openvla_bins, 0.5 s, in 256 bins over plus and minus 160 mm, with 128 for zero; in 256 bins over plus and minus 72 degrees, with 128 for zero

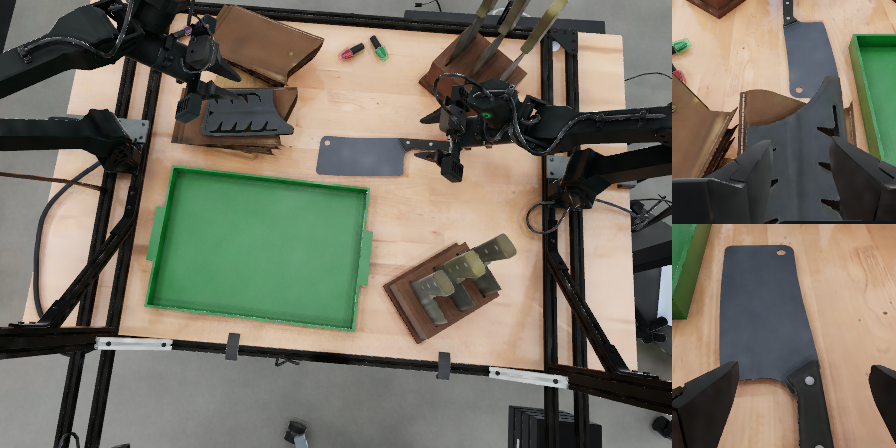R 175 -172 953, -77 -1 64, 17 -97 19, 67. L -182 -244 848, 73 22 64, -11 97 -20, 28. Camera 967, 1 -20 -98

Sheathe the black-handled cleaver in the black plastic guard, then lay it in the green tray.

128 131 143 128 128 128 211 128 131 140 127 133 127 89
